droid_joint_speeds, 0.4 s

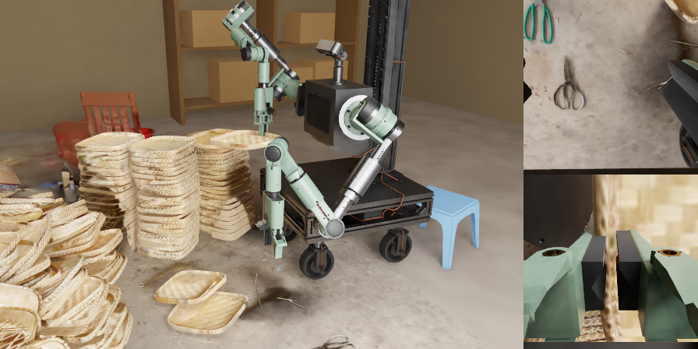R joints 48 68 -13 -113 130 67 -21, 220 -155 578, 3 6 -100, 87 49 5, 6. L joints 49 81 -88 -108 -31 142 -36, 413 457 352, 1 1 -100, 1 -100 -1, 75. Camera 895 1678 1094, -32 -88 -34, -94 34 0

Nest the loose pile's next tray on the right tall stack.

[0.32, -0.57, -0.46, -0.01, -0.10, 0.32, -0.56, 1.00, 0.00, 0.00, 0.00, 0.00, 0.00, 0.00, 0.00, 0.00]
